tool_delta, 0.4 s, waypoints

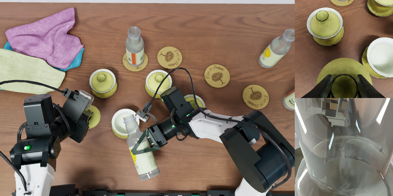R -17 812 131, -85 19 -50, 7 97 24, 60. L -166 750 223, 35 74 58, 86 0 -51, 27. Camera 913, 2 94 34, 100 -2 0

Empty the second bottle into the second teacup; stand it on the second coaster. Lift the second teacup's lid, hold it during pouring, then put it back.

R501479503499502550488 L500500500500500500488
